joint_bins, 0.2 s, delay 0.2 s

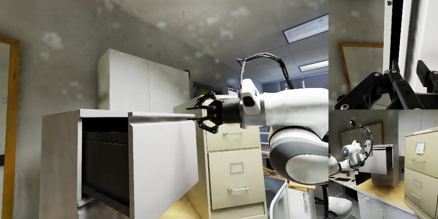R joints 20 -56 -19 -151 -37 188 -71, 448 38 95, 97 23 0, 0 0 -100, 33. Camera 130 442 73, 75 -66 8, -66 -75 -4

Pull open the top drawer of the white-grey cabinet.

126 137 130 132 130 133 130 98
